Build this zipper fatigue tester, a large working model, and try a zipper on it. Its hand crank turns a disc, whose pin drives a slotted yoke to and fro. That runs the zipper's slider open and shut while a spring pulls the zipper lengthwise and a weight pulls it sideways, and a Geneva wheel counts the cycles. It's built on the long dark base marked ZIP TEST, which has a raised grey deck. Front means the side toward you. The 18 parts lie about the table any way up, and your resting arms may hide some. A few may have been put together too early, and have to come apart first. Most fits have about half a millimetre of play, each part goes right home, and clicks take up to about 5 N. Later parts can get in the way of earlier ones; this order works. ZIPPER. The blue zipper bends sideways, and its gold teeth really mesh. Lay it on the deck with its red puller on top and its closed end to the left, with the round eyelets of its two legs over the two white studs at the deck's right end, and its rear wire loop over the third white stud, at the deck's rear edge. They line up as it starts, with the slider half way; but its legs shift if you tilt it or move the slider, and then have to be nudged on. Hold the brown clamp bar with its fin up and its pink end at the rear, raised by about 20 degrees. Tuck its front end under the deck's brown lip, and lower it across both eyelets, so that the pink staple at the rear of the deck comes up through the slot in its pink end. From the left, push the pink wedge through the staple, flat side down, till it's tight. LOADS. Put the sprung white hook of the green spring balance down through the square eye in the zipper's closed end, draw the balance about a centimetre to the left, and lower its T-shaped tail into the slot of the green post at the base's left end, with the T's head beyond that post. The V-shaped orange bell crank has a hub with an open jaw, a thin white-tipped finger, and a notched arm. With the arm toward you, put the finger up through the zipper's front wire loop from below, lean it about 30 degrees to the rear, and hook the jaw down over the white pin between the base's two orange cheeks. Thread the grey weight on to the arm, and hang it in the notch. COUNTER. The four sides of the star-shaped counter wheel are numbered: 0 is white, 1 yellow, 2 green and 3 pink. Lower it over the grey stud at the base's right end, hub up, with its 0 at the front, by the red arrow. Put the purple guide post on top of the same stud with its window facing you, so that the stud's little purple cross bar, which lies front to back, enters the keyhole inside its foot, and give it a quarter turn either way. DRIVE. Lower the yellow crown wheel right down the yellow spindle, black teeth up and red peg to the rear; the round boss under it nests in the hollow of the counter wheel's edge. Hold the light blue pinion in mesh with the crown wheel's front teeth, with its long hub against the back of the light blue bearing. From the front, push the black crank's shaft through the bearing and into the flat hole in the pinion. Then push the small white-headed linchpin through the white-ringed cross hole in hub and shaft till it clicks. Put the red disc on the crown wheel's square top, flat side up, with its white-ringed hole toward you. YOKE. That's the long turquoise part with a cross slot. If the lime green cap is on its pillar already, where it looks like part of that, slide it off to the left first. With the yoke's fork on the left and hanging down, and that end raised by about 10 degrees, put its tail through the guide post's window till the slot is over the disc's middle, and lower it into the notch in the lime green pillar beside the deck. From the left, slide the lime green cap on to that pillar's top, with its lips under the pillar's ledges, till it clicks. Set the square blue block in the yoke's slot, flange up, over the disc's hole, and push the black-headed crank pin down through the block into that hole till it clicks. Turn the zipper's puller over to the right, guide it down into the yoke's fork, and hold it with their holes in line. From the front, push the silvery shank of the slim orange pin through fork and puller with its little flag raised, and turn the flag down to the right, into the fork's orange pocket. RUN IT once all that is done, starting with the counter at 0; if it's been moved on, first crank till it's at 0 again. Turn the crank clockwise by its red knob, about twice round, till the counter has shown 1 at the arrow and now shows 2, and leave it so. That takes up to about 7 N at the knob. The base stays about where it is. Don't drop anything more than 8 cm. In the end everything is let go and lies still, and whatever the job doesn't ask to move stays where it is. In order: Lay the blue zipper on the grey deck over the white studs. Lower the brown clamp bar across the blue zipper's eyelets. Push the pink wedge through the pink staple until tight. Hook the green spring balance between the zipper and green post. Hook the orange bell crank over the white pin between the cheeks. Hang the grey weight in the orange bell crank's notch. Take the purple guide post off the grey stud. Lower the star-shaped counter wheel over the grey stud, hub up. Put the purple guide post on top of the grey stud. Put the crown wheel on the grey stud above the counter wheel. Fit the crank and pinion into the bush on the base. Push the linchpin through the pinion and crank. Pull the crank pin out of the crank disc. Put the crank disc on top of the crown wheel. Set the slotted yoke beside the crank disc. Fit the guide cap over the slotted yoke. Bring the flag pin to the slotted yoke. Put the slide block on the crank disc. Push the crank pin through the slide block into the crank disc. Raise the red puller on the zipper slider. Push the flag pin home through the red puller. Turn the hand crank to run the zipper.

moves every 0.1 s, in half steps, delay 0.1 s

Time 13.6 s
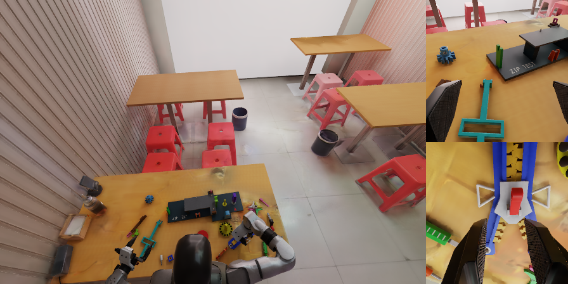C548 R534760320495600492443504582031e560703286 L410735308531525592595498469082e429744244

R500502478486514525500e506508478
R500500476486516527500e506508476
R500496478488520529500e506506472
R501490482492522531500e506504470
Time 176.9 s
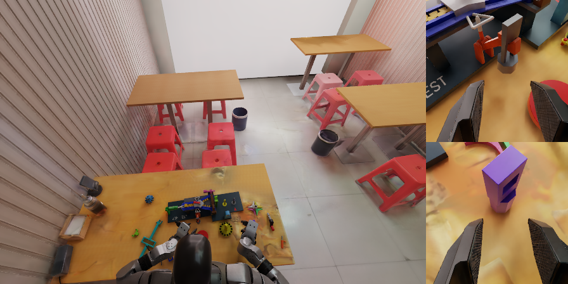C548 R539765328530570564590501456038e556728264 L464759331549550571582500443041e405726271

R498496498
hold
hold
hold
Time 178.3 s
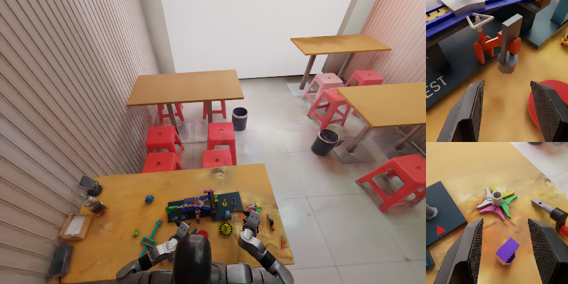C548 R544743341539548578589503454038e558723272 L464759331549550571582500443041e405726271

R586392581540528477500
R601396568536538481500
R612400558533546484500
R622424537526558496500
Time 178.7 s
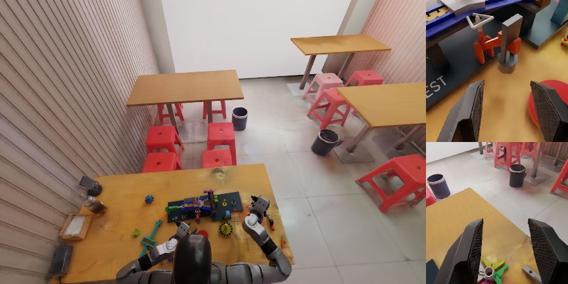C548 R558724356557523579580507440038e558721282 L464759331549550571582500443041e405726271

R629440524523568508500
R610490504514574525500
R589530493505574538500
R545566487495562546500
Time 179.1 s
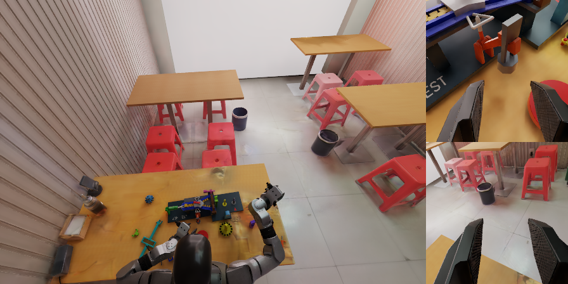C548 R577716361581521554550522416038e553720294 L464759331549550571582500443041e405726271

R515576487488552547500
R486578493487538543500
R474568496487528537500
R454570495481522537500
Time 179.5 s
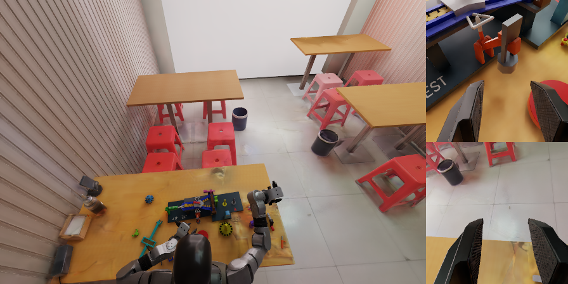C548 R576731361582550529517526405038e542724304 L464759331549550571582500443041e405726271

R442568494479522537500
R416578498473516540500
R402578499469512542500
R398576500471504536500
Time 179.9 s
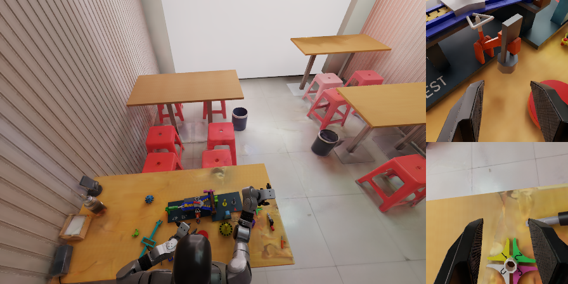C548 R562746361566574512500516401038e523726312 L464759331549550571582500443041e405726271

R406570501474498530500
R438552503485496517500
R459536509491494509500
R481512513
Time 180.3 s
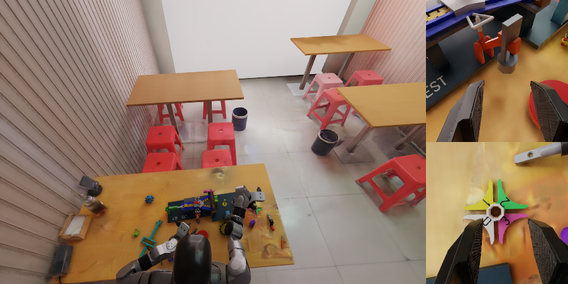C548 R548760359550587498496500400038e516724315 L464759331549550571582500443041e405726271

R489496513500494496500
R495482516505496492500
R497478516505496492500
R497478518505494492500
